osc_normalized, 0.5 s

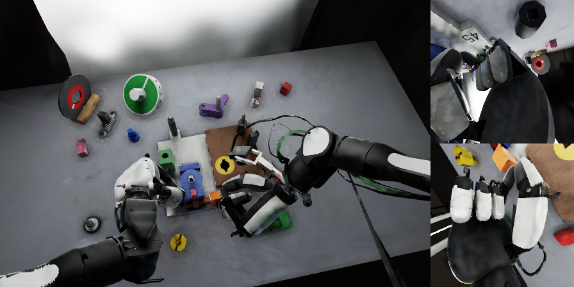R 386 -32 35, 45 30 -84, 82 -50 27, 0, tips 44 85 64, 45 60 68, 27 74 4, 40 74 -9, 51 73 -27. L 411 74 27, 32 -82 -48, 84 47 -25, 0, tips 37 -85 64, 34 -58 66, 12 -75 5, 24 -77 -10, 38 -77 -26. Camera 224 18 640, 42 -7 -90, -16 -99 0

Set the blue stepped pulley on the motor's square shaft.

[-0.013, -0.128, 0.227, 0.082, 0.068, -0.116, 0.88, -0.002, 0.011, 0.006, 0.000, 0.000, 0.000, 0.000, 0.000, 0.000, 0.000, 0.000, 0.000, 0.000, 0.000, 0.000, 0.073, 0.162, 0.378, 0.089, 0.024, 0.035, 0.71, 0.001, -0.010, 0.003, 0.001, 0.007, 0.003, 0.000, 0.000, 0.000, 0.000, 0.000, 0.000, 0.000, 0.000, 0.000]
